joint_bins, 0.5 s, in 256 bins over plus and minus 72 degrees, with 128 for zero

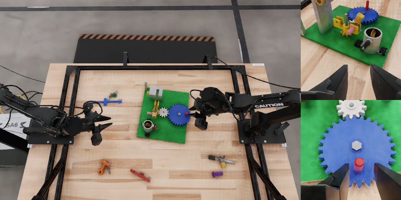R joints -14 69 27 -7 -1 -1, 76 -166 76, 15 64 -75, 97 -24 -1, 24. L joints -23 37 18 -16 -36 -23, 6 209 148, 30 -84 -46, -94 -34 0, 20. Camera -306 25 1042, 42 0 -91, 0 -100 -1

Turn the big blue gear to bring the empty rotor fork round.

129 139 128 140 128 128 76 128 128 128 128 128 128 62
